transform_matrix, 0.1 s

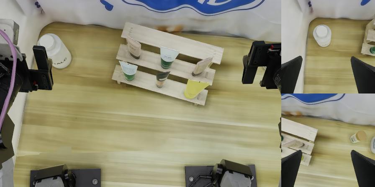R 277 -275 298, 83 0 -56, 1 -100 1, 87. L 286 246 294, 84 -8 -54, -10 -100 0, 87. Camera 80 6 905, 20 -1 -98, -3 -100 0
right matrix: 0.557 0.009 0.831 0.277 0.012 -1.000 0.003 -0.275 0.831 0.008 -0.557 0.298; gripper: 0.087
left matrix: 0.538 -0.099 0.837 0.286 -0.052 -0.995 -0.084 0.246 0.841 0.001 -0.541 0.294; gripper: 0.087

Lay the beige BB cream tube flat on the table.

left matrix: 0.497 -0.159 0.853 0.295 -0.080 -0.987 -0.137 0.215 0.864 -0.001 -0.503 0.290
